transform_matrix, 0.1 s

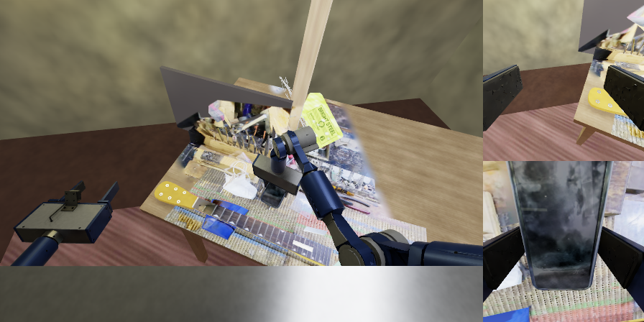R 544 -133 38, 20 -12 -97, -52 -85 0, 74. L 444 392 210, 92 -1 -38, -1 -100 -2, 86. Base. Camera 116 -1 761, 61 0 -79, 0 -100 0
right matrix: 0.829 -0.524 0.196 0.544 -0.509 -0.852 -0.124 -0.133 0.232 0.003 -0.973 0.038; gripper: 0.074
left matrix: 0.381 -0.015 0.924 0.444 -0.025 -1.000 -0.005 0.392 0.924 -0.021 -0.382 0.210; gripper: 0.086
base: 0.000 0.000 0.000

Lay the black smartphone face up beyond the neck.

right matrix: 0.827 -0.524 0.203 0.540 -0.509 -0.852 -0.123 -0.132 0.237 -0.001 -0.971 0.059; gripper: 0.058
left matrix: 0.382 -0.014 0.924 0.444 -0.025 -1.000 -0.006 0.392 0.924 -0.021 -0.382 0.210
